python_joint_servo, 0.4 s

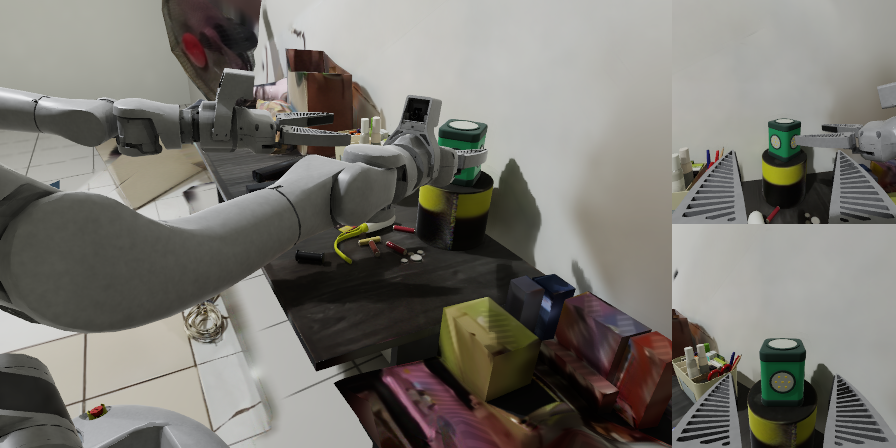R joints -41 -23 -13 -86 21 -11 10, 745 -163 224, 92 35 -19, 35 -94 1, 119. L joints 44 37 45 -107 -32 -1 19, 614 -11 252, 89 -46 -9, -46 -89 0, 118. Camera 70 -648 514, 57 67 -48, 76 -65 0
right.servo_j([-0.720, -0.394, -0.227, -1.497, 0.374, -0.186, 0.182])
right.gripper.move(0.119)
left.servo_j([0.765, 0.651, 0.787, -1.870, -0.555, -0.022, 0.324])
left.gripper.move(0.118)

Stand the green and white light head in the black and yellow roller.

right.servo_j([-0.730, -0.386, -0.218, -1.507, 0.367, -0.194, 0.188])
right.gripper.move(0.120)
left.gripper.move(0.120)
